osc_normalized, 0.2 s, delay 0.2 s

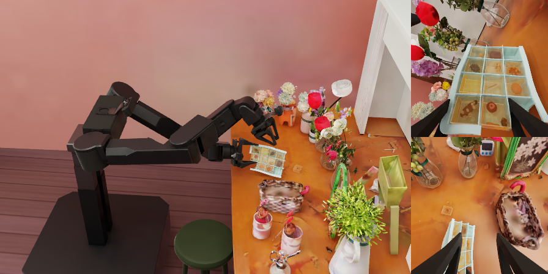R 789 -103 202, 67 -21 -71, -24 -97 7, 43. L 721 -45 91, 98 18 -13, -3 -45 -89, 68. Base. Camera 649 -1565 1204, -7 82 -56, 100 8 0

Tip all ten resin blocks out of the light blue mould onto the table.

[0.040, 0.036, -0.007, -0.006, 0.009, -0.033, 0.14, 0.006, -0.009, 0.010, 0.086, -0.027, -0.011, 0.45, 0.000, 0.000, 0.000]
